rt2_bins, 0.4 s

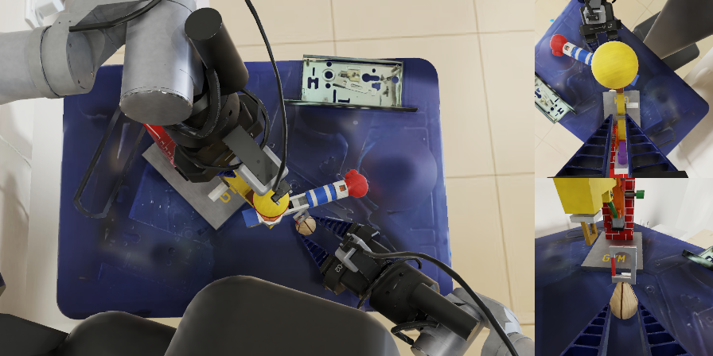R 275 -34 57, 35 88 -33, 93 -36 0, 33. L 293 85 312, -16 -30 -94, -87 49 -1, 17. Camera 138 -1 1166, 18 5 -98, 28 -96 0

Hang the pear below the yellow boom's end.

0 133 147 130 148 118 132 255 128 128 128 128 128 128 215
